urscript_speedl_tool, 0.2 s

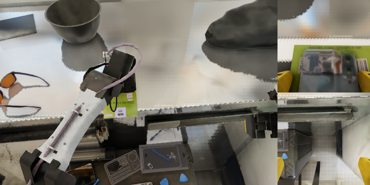R 361 542 286, -3 87 50, 100 0 6, 94. L -81 614 497, -5 73 69, 100 0 8, 79. Camera 865, 0 81 59, 100 0 0

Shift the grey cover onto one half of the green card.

speedl(in_tool([0.000, 0.000, 0.000, 0.00, 0.00, 0.00]), a=5) # right
rq_move(0) # right
speedl(in_tool([-0.022, 0.002, -0.024, 0.00, 0.00, 0.00]), a=5) # left
rq_move(40) # left
